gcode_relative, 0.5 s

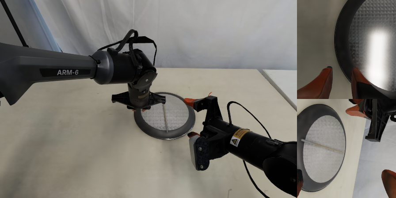R 246 -133 151, 75 47 -46, 43 18 88, 99. L 337 21 98, 34 6 -94, 3 -100 -5, 20. Camera -9 -11 483, 71 0 -70, 1 -100 1

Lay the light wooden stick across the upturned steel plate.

T1 G91 G1 X0.0 Y0.0 Z0.0 A0.0 B0.0 C0.0 S99.3
T2 G91 G1 X-10.4 Y23.0 Z4.7 A0.1 B-0.7 C-0.2 S19.5
